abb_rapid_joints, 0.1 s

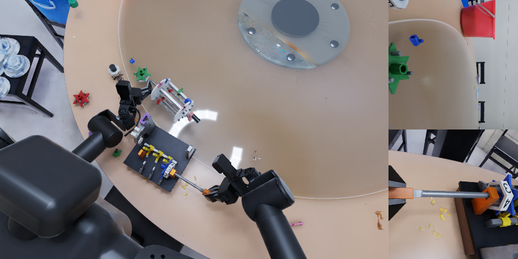R joints -55 -77 85 -118 -33 33 66, 224 -251 113, -45 47 -76, 86 1 -51, 14. L joints 9 4 -10 -99 9 7 37, 481 264 90, 86 43 -26, 44 -90 0, 107. Camera 162 -221 1010, 26 16 -95, 52 -85 0
T_ROB_R: MoveAbsJ [-55.3,-77.3,84.9,-118.1,-33.5,33.4,65.6], vmax, fine, tool0;
T_ROB_R: g_MoveTo 14.2;
T_ROB_L: MoveAbsJ [9.1,3.9,-9.6,-98.5,9.1,6.7,37.0], vmax, fine, tool0;
T_ROB_L: g_MoveTo 106.6;

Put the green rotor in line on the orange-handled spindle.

T_ROB_R: g_MoveTo 0.0;
T_ROB_L: MoveAbsJ [8.1,5.8,-12.3,-96.6,11.4,4.8,40.0], vmax, fine, tool0;
T_ROB_L: g_MoveTo 106.4;
